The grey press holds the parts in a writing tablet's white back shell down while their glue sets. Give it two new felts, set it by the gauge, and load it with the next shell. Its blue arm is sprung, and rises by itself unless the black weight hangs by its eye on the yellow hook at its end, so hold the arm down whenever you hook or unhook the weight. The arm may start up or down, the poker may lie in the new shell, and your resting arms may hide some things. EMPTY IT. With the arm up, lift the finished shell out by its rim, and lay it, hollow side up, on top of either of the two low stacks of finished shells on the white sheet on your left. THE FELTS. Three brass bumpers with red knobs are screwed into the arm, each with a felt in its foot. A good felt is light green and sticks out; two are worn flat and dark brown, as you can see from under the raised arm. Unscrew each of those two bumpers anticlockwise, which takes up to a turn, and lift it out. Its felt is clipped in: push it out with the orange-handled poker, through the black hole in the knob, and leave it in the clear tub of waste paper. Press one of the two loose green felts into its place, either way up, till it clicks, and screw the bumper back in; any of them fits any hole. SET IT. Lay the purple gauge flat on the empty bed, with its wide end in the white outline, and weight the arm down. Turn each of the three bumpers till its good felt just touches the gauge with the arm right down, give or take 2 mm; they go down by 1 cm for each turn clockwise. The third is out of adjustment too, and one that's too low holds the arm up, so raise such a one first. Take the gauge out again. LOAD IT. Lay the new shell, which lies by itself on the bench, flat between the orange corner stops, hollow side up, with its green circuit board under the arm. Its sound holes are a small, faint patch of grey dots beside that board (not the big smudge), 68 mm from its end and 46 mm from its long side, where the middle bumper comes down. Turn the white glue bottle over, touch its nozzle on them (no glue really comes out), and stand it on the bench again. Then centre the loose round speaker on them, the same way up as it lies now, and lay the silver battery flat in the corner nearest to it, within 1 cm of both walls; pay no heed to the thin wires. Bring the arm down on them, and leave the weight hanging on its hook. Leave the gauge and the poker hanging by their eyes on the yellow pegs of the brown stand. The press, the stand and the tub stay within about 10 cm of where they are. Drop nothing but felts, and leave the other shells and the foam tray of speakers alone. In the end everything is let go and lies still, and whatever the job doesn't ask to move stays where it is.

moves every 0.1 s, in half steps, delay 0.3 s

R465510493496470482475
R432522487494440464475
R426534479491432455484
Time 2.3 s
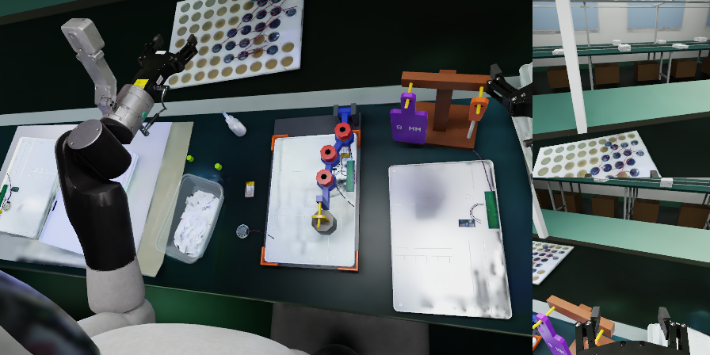C562 R542626329487527595599498514070e528650205 L408624374525526593596501473070e374650249

R423534478489434453500
R421532474491434453500
R421528474495432452500
R421530470497432450500e594404539 L535526468490518499460
R420530468499434450500e589392549 L570550437478536498460
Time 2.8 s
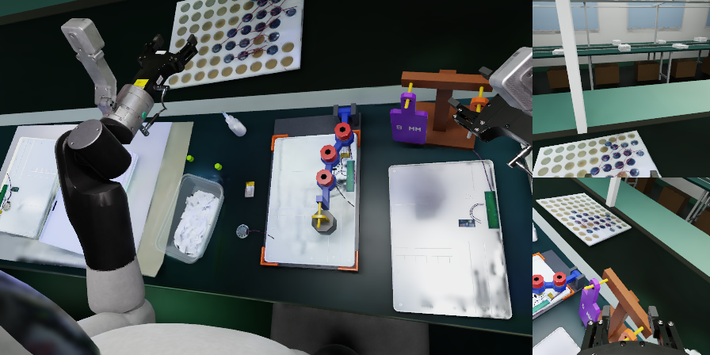C562 R523631324451542577573471562046e546639204 L408624374525526593596501473070e373650249

R424536461501434450500 L579560424472542499460
R423534457503434451500 L577558424474542499463e447484495
R426530459510436457500e521452570 L577556424472540501474e450482505
R426524459512438461500e507470570 L575560422470538503491
R435526456512440461500 L577554422468538501500
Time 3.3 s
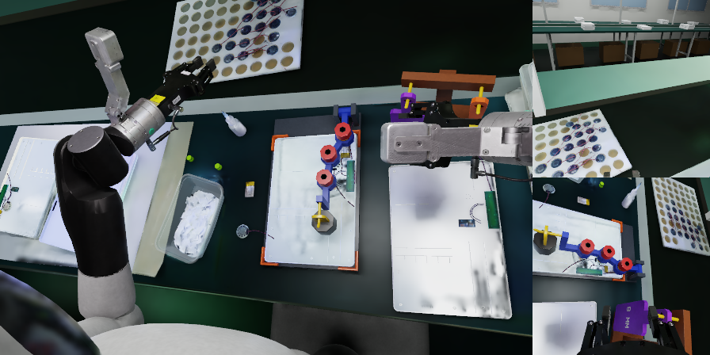C562 R501641314439569540506454589046e564619215 L422633361548538579587492451018e368649247

R429522457513438465500 L576556420466538499500
R425526457510436463500 L575552422468536499500
R429528457512434459500 L574554420466536501500e453456551
R434526462511432453500 L569556423466534505500e460450562
R435524468509432449500 L567554425468532505500
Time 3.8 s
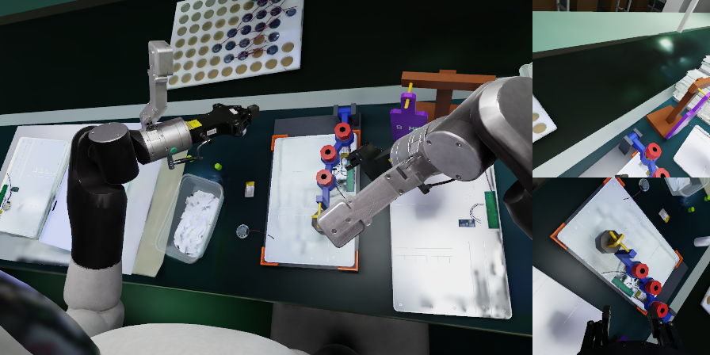C562 R481652300454588511437459566046e562610239 L445649337573556538561470427000e360643253

R436524484507434445500e390356668 L570552421466532505500
R437528494504436441500 L576550416464534504500e517464569
R465512508506462463500 L540530458482520504500
R486500505505486489500e460464524 L509508493496504502500
R502498504e498486500
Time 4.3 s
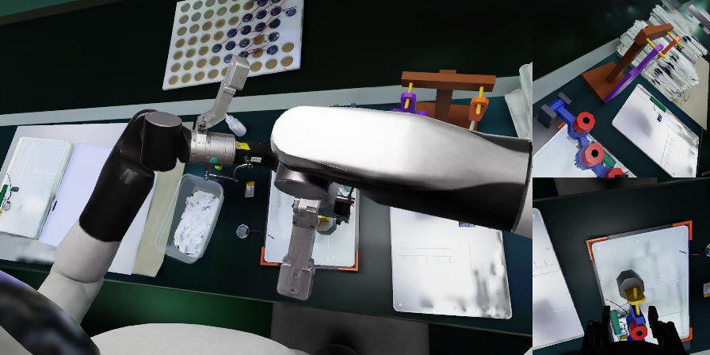C562 R466660292490599498403490520046e551589267 L463662317577563499541449424000e356636265

R502498502
hold
hold
R504534504 L500526502
R507568509500502498500 L499552506
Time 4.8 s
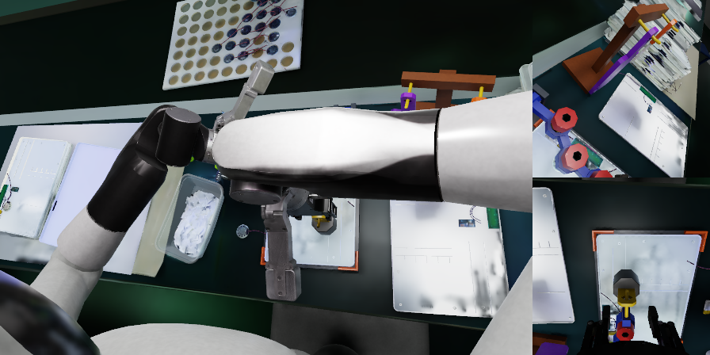C562 R463661292500600500400500509046e539579277 L466664314576564492538446425000e357633270

R506564501e485502510 L494550505
R500540496e483482510 L494532503e483478514
R502512504502500500460 L498514502e485478516
R500502504502500500460 L493508507
R500500504500502500468 L496502504
R502500502500500500476 L496502504
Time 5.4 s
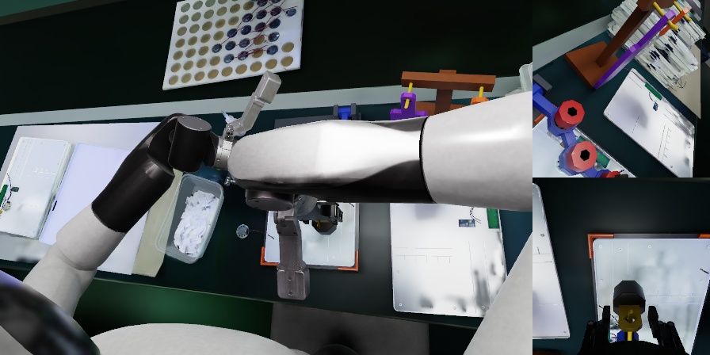C562 R463672293500600500400500510033e537580278 L466672314577564491537445425000e355631271

R500500502500500500476 L496504504
R500500502500500500476 L496504502
L496502502
L496502502
L496502502
L498502502
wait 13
R500494498
R500490498
R498490484e490462501
R495490470e488452501
R498490460
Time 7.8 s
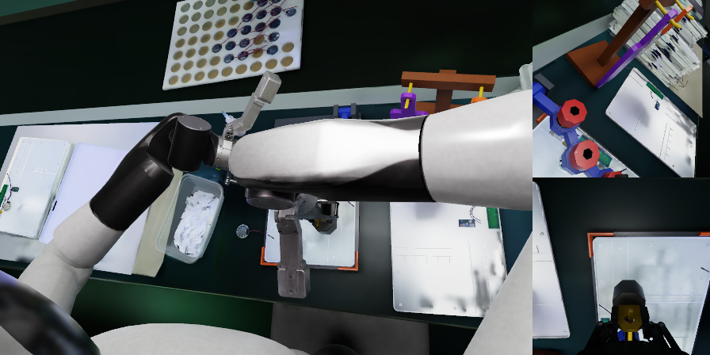C562 R464672293500600500401500510026e537578278 L466672314577564491537445425000e355630271

R495492450
R528486459
R562480478e548456459
R584476492e564448441
R590470497
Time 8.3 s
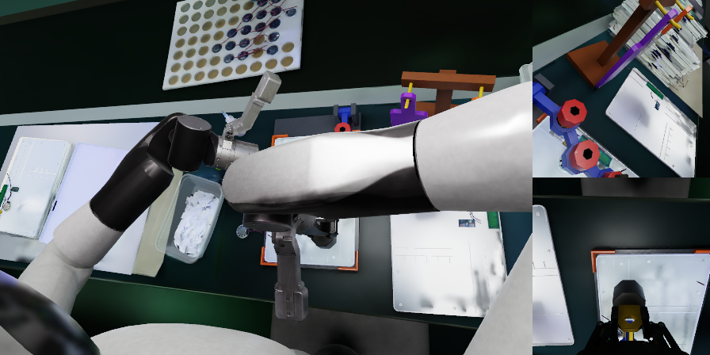C562 R464670285500600500400500510026e537572277 L466672314576564491537445425000e355630271

R552480499
R514492499
R498498496
R498498496
R496500496
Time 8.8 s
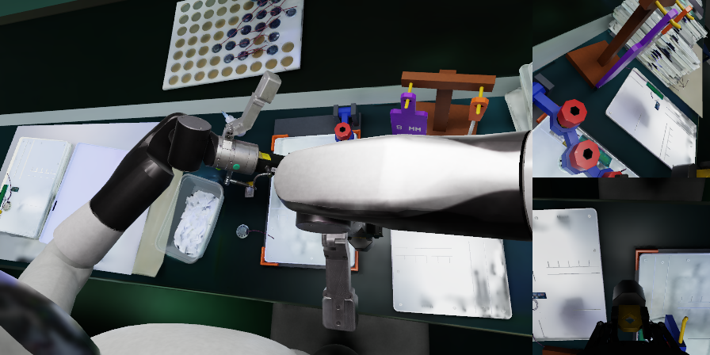C562 R481665283500600500401500510026e550565266 L466672314576564491537445425000e355630271

R496500496
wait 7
R519532506502500500490 L500460518
R537564512504500500490 L501420534
R532570503 L511396553
R516560498 L518398559e518448559
R506544497 L519410572e519430566
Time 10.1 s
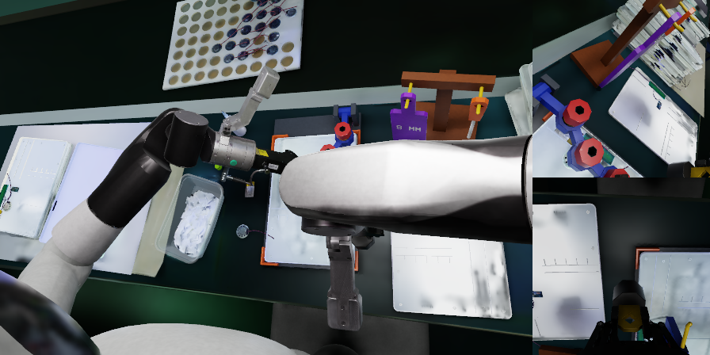C562 R482669284500600502400499509026e551567266 L465669317575566492539446426000e356628273

R504532498 L515422585
R502516500500500498520 L517436591
R502506502500500498520 L519448593
R504502502500500500516e506512497 L518464583
R504502502e508512495 L519476570e544428540
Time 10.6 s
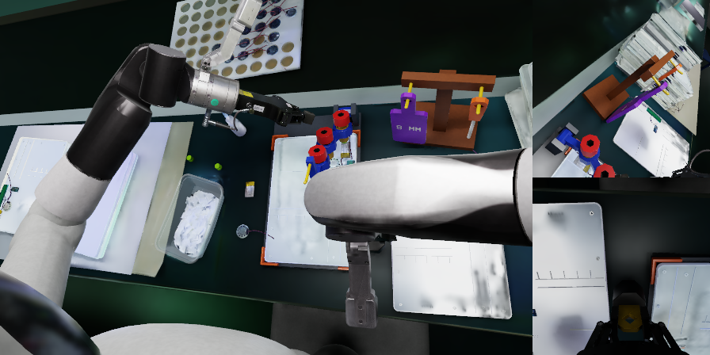C562 R485681284500600502400500509027e551573267 L466647339576565492539446425000e362613288

R504504498 L516484557e541438530
R504502500 L511486549
L514490523
L514492501
L511494491
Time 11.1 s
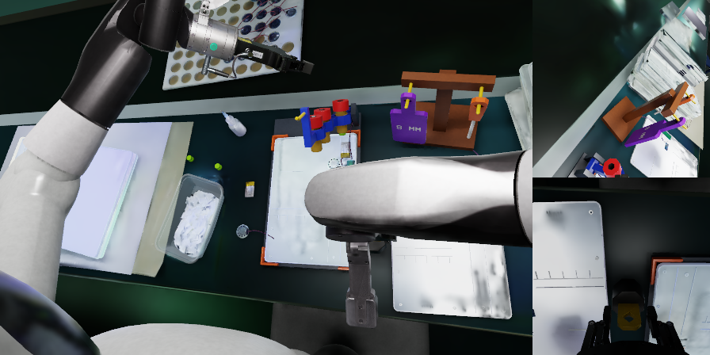C562 R485681285500600502400500509044e551574267 L468643356576565493539446425000e372599298

L511494491
L511494491
L511494491
L507496493
L506498495
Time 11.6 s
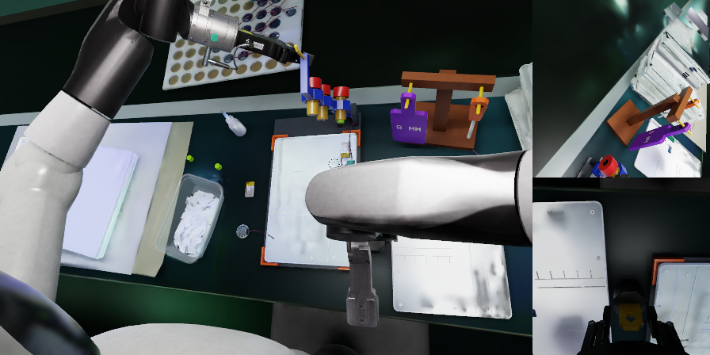C562 R485681285500600502400500509044e551574267 L468642359576565493539446425000e375597299

L504498496
L502498498
hold
hold
hold
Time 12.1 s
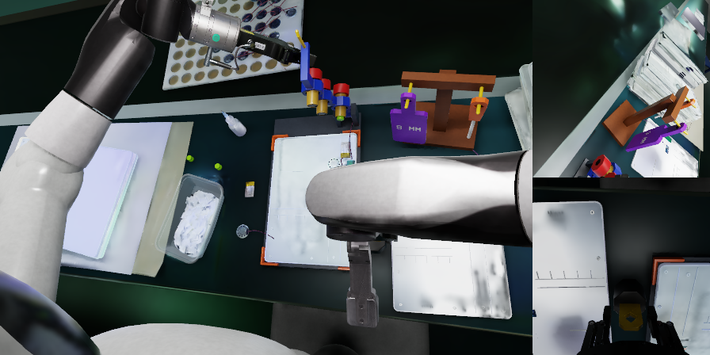C562 R485681285500600502400500509044e552573266 L469642358576564492538446425000e375596299

hold
R500474500 L484488502
R500448500 L468474503
R499440512499510512500 L455470494508508503540
R500446522496522524500 L450476483517516506540
R508458537496542543500 L448494463531538511531
R511466551500556556500 L446510445542556514511e451448489
R519474550502562560500 L452522439544562518500
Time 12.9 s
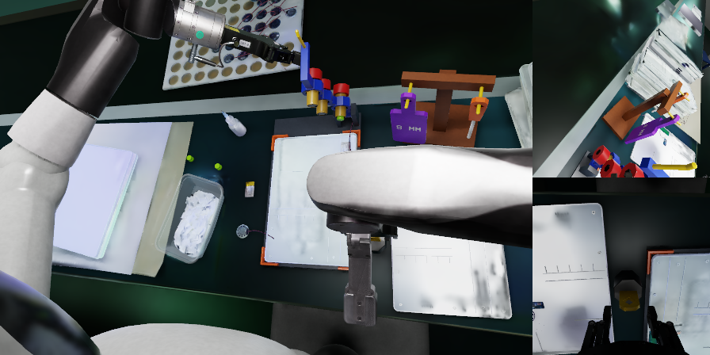C562 R485672285495600500401495514044e556572260 L463637357575566491535449422020e370593298

R518480542502562560500 L454532442544562520500
R520484536504562560500 L464536441540564516500
R520486534504562560500 L466538441538564516500
R519488530504562558500 L468540443536564517500
R521490530506562558500 L470540443534566517500
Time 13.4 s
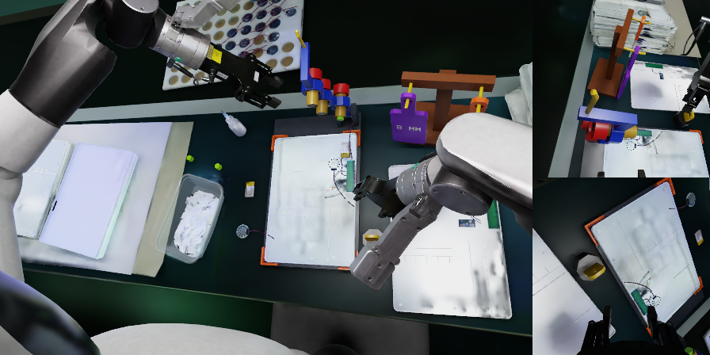C562 R487663298445581519440445558044e571580231 L450643341556581483485489402040e360583296

R521490526506560558500 L470540445530568517500e500462498
R521492524506560556500 L469538447528570517500e504458500
R521492524506562556500 L467538453530570519500
R516494519506560556500 L471538451528570519500
R510496515505558554500 L473536448526572519500
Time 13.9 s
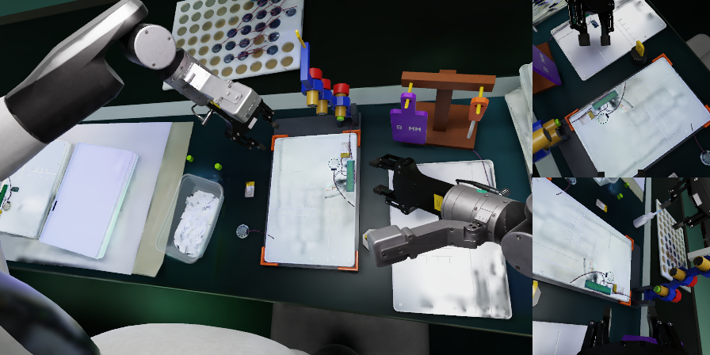C562 R492657309433541562515426566044e574586216 L441654328531594483430510429040e358577295

R505498514504556556500e491548567 L475536448524572518500e516462500
R501496512506554556500e483570572 L475536450522572518500e520458502
R507500509504558558500 L469534455524572520500
R503502510504556558500 L485518471513540511500
R503494514508558558500 L498504484500510502500
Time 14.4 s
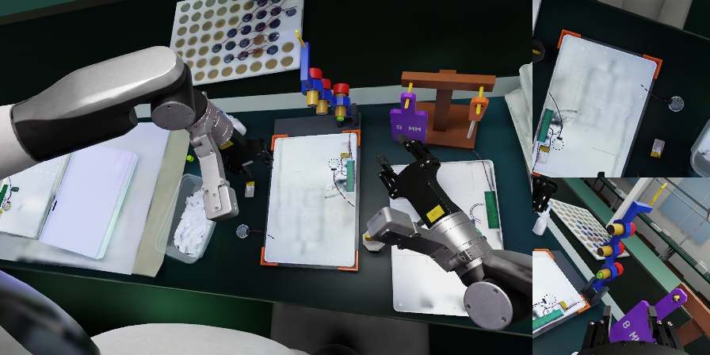C562 R499652316462508592574443535044e572592225 L434663317508599493402507483040e360570295

R501492514508558556500e436678422 Le514474499
R525498510504570564500e396710368 Le516470498
R532508501501556548500e410658388 L498498504
R540518494495542531500e437598418
R527526487493520513500e472538459
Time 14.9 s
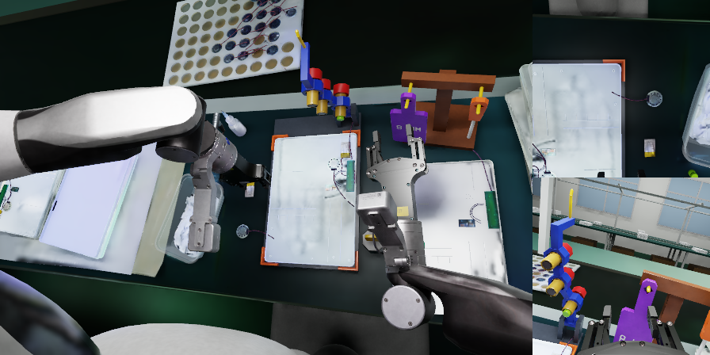C562 R499648321506492600598483493044e563616233 L431667312501600500400501508040e363565295

R506510495
hold
hold
hold
hold
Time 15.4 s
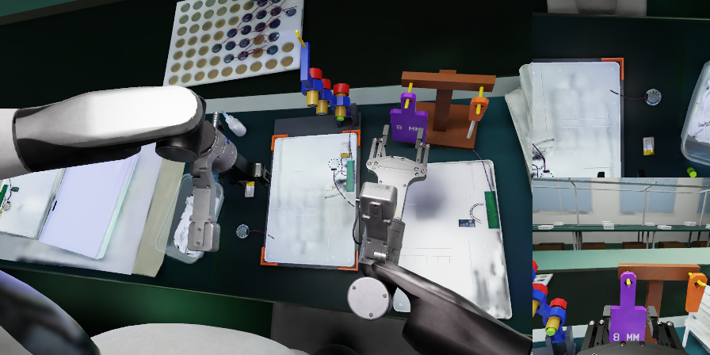C562 R503649321528496596596499472044e553634220 L431667312501600500400501508040e364564295

hold
R510504535 L500536500500500500474
R519508570 L500572498500502500474
R519500564e480520498 L495590492498500502484
R512496541e476524480 L495588492
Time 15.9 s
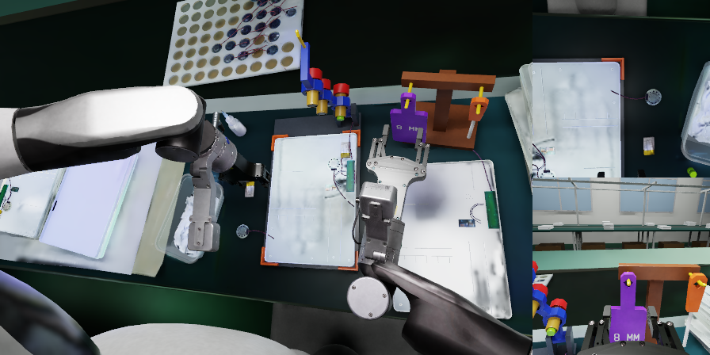C562 R504651323528497596596499472044e552635221 L432669313501600501400501508031e365566296

R507508513498500502460 L497576494
R502504504498500500460 L497564494
R500502500500500500470 L498544496
R500502500500500500480e483516476 L498528496e498530502
R500502500500500500480e483516476 L500512500e496520500
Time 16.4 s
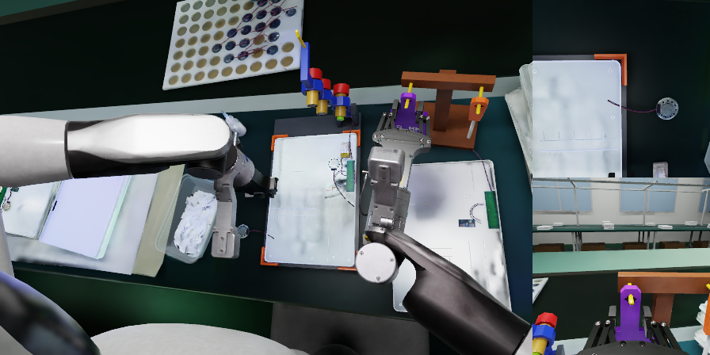C562 R507650333528496596596500472026e549638221 L431687312501600500400501508015e368574298

R502506496498502502480 L500504498
hold
hold
hold
hold
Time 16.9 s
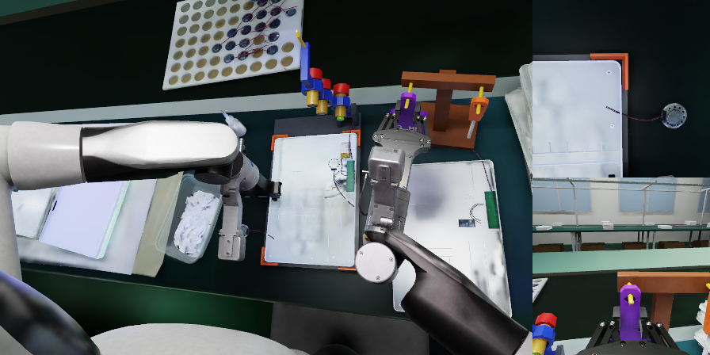C562 R507650333528496596596500472022e548640218 L431692312500600500400500508015e369579299

L500506500500502500486
L500510500500502500486
L500506500500500500494
hold
L500504500
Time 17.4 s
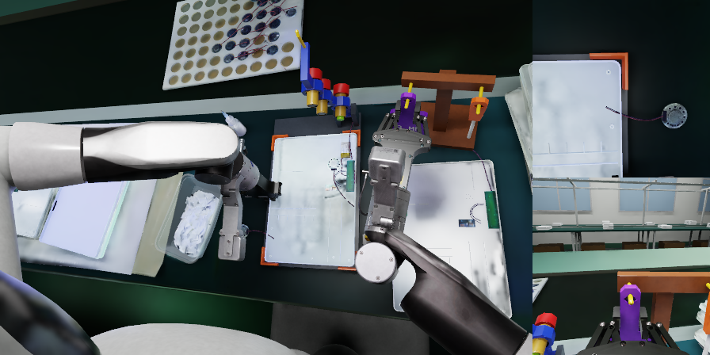C562 R507650333528496596596500472022e547640218 L431692312500600500400500509005e369579299

L500504500
L500504500
L500504500
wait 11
R497496492 L498482498
R496490484 L498458498
R490488465 L468440497
R485486449e488508445 L439434496
R469492451500474484490e522476438 L415436496
R461500454499454470490 L409440499
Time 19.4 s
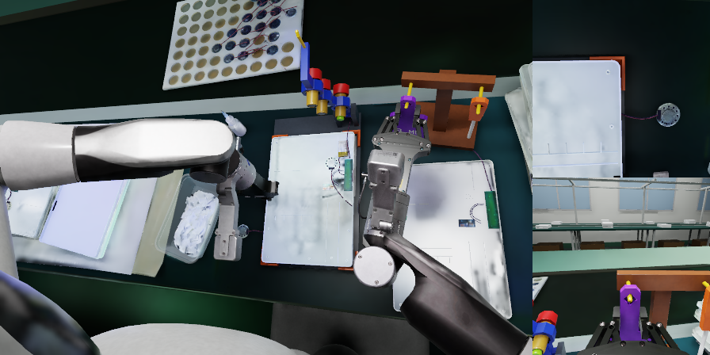C562 R506650331528497596596500472022e548639216 L430687311500600500400500509002e366576297

R466500459500442458490 L398450504504500500499e396486430
R458498464499434454490 L390460507506500499499e393502418
R460502466499434450490 L384472510508498497499
R460504464499434450490 L379480514510500497499
R460506464499434450490 L379484514508500497499
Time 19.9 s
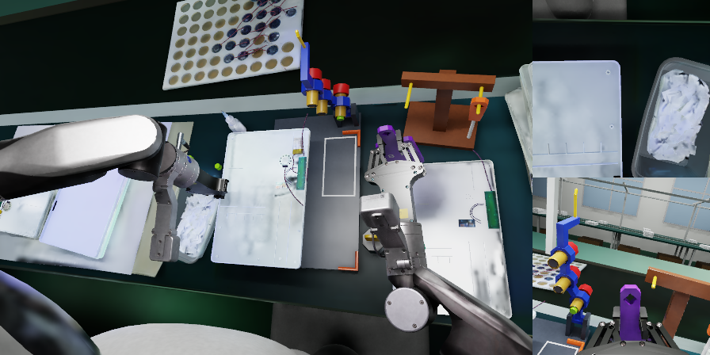C562 R497649319492495600597478506022e559625207 L407674311500600501401500510002e344569284

R462508466499434448490 L379484514508498497499e429544389
R465512467497436448490 L377482516510498497499e442550387
R467516471497438446490 L375486515508498497499
R467520475499440446490 L382486528508498497499
R468522479499440446490 L386484542510498499499
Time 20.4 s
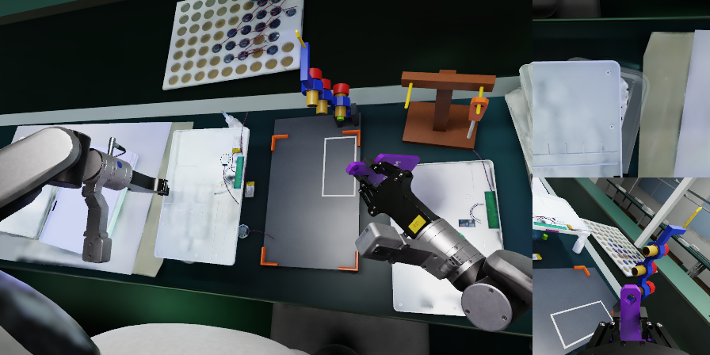C562 R485654308437517576557443559022e572601211 L375669314501600509401500513002e323575259

R466524485499440446490 L394486561510500501499
R467522491501440448490 L401488574508502503499
R468522499503442447490e461598576 L405490578509504505499
R469524507505442447490e448594600 L407492576507506505499
R465526514505442449490 L405500556503504506499
